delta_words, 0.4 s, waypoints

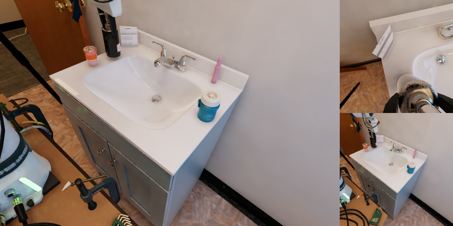R -224 316 767, 5 100 3, 65 -1 -76, 65. Camera 432, 5 71 70, 100 -7 0

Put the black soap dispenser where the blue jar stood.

R down 10 away 17 tipaway 1 close 42
